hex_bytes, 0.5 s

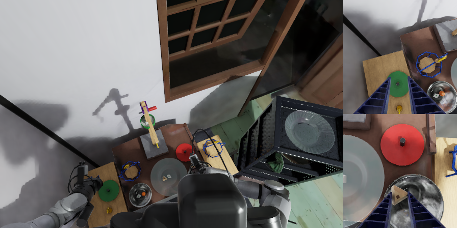R 121 1251 275, -22 86 45, 90 0 44, 28. L -399 1047 186, -8 79 61, 99 0 13, 31. Camera 1342, -1 89 46, 100 1 0

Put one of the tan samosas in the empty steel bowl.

6C79738C27A87F487CCB4800800800800800800B21
